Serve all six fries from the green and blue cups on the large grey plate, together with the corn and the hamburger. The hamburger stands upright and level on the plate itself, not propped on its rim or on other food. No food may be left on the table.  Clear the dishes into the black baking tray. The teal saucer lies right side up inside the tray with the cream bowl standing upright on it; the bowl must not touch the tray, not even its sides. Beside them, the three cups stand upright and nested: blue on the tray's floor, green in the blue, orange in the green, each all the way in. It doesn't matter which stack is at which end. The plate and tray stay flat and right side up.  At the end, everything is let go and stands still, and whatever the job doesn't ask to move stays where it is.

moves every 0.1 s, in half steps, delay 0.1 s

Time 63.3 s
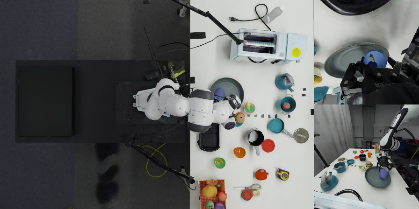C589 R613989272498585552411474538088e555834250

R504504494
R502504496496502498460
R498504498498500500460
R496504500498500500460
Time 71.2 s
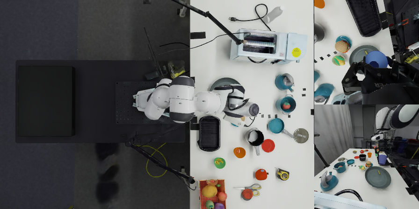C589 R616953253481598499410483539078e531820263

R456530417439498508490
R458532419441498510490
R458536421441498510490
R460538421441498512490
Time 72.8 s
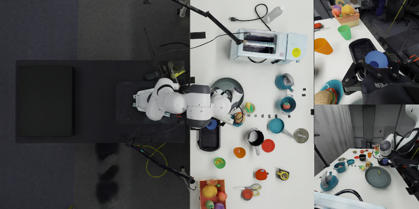C589 R597974222465567434410496543078e553831255

R515522487490498495490
R515522489490498495490
R515520489490496495490
R515520489492496495490
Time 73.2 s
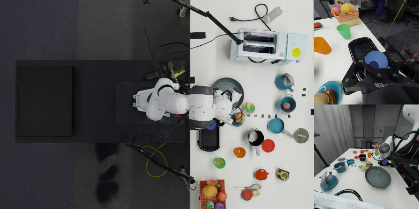C589 R597978222465566434410497544078e556833254

R515516489492496495490
R515510491492498495490
R515506491492498495490
R515502491492498495490
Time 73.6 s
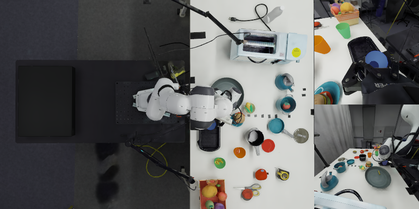C589 R597979221465566433410496544078e557834254

R515500491494496496490
R515500491494496496490
R510500495494498496490
R506502496
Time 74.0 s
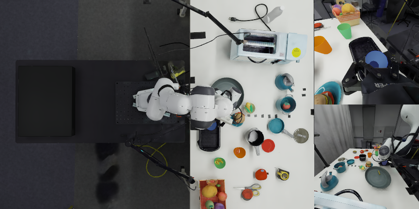C589 R598979221467565432410499543078e558835254

R504502498
hold
hold
hold
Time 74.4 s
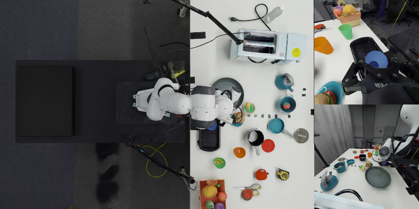C589 R599980220467564431410500543078e559835255

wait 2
R498498500500500500514
R498498500500500500511
R498500500500500500511
R498500502502500500506
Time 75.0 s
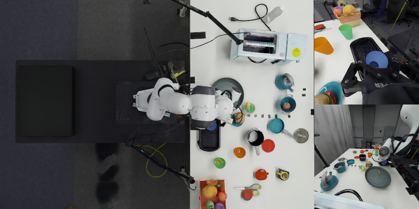C589 R599980220467564431410500543089e558835255

R500500502
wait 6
R500476500
R500454498
R506426478502504500500
R507406462502510502500
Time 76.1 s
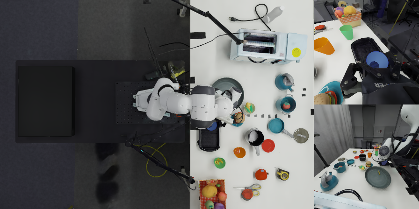C589 R600977220468564430409501542088e557834255

R508414438502518502500
R513430425502522502500
R516458413502524502500
R518482411504526504500
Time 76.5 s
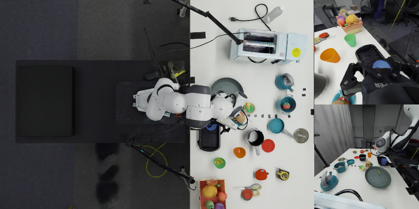C589 R603965209463564433413502549088e552831254

R522500411504526504500
R526514414504528504500
R528526414504528504500
R530532414506528506500
